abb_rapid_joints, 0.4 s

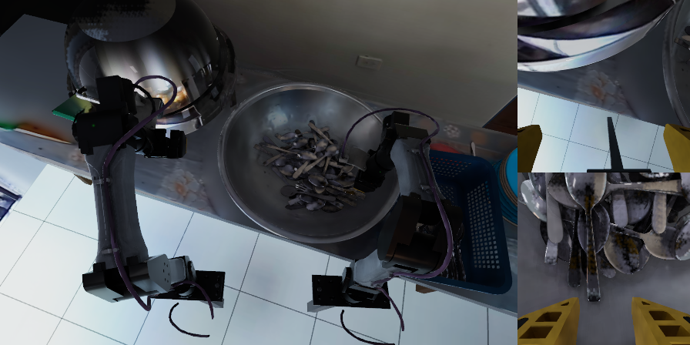R joints -11 92 72 -67 -12 -81, 296 -256 119, 9 19 -98, 94 -34 2, 37. L joints 13 78 98 -83 6 12, 277 275 301, 45 -1 -89, -1 -100 0, 93. Camera -102 12 909, 46 3 -89, 4 -100 -1
T_ROB_R: MoveAbsJ [-10.9,92.5,72.3,-66.7,-11.6,-81.3], vmax, fine, tool0;
T_ROB_R: g_MoveTo 36.7;
T_ROB_L: MoveAbsJ [13.2,78.1,97.5,-83.5,6.2,11.7], vmax, fine, tool0;
T_ROB_L: g_MoveTo 93.0;

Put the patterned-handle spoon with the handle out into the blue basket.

T_ROB_R: MoveAbsJ [-10.0,93.5,69.9,-65.4,-11.9,-82.0], vmax, fine, tool0;
T_ROB_R: g_MoveTo 36.2;
